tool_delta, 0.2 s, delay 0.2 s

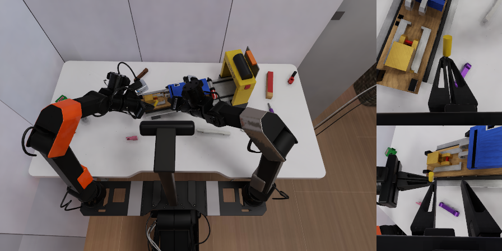R -45 737 488, -60 56 57, 78 56 28, 32. L -131 785 484, 69 67 27, 50 -19 -84, 3. Camera 896, 2 89 46, 100 -2 0

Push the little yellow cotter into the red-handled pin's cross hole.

R497499508500499500501 L520507513496508503497
